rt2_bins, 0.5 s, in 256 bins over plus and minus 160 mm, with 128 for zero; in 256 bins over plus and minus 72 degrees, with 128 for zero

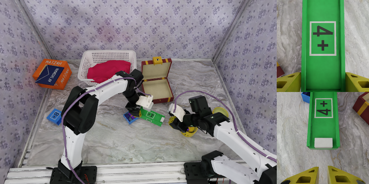R 209 -155 112, 32 58 -75, 88 -48 0, 8. L 285 -14 91, -23 -44 -87, -88 47 0, 49. Camera -122 35 848, 57 -4 -82, -4 -100 2

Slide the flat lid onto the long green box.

0 140 141 120 137 121 127 235 128 128 128 128 128 128 152
